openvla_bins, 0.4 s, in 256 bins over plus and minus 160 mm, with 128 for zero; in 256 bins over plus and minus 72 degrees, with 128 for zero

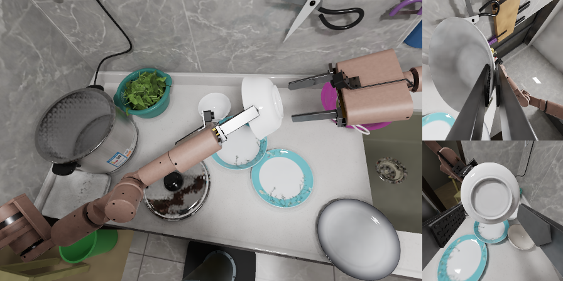R 198 -91 470, -89 11 44, 8 -92 39, 81. L 86 -60 441, 85 -51 -14, -4 19 -98, 6. Camera 684, -14 -40 -91

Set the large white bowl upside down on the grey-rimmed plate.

128 128 128 128 128 128 255 131 133 134 136 121 131 0
